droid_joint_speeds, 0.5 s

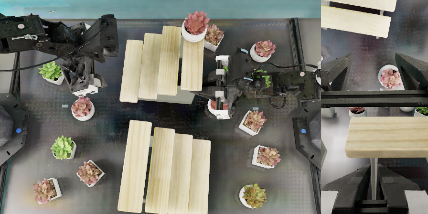R joints -21 0 59 -26 -39 14, 97 -77 125, 7 92 -38, 100 -7 1, 7. L joints 22 -16 35 -7 49 19, 113 147 184, 6 -40 -92, -99 -13 -1, 60. Camera -166 21 811, 29 -2 -96, 1 -100 2

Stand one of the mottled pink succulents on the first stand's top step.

[0.00, 0.00, 0.00, 0.00, 0.00, 0.00, 1.00, -0.05, -0.31, 0.39, 0.05, -0.08, -0.10, 0.00]
